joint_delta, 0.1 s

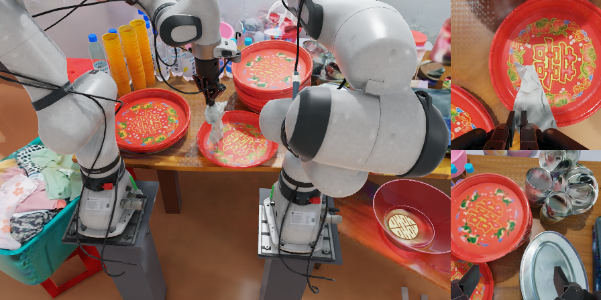R joints 0 -65 -8 -162 -6 127 -7, 352 -328 403, 51 0 -86, 4 -100 2, 89. L joints 83 27 -124 -153 27 133 -24, 285 4 180, -3 -3 -100, -64 -77 4, 11. Camera -641 -126 914, 69 6 -72, 8 -100 0

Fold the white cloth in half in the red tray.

L510500470523507465471489
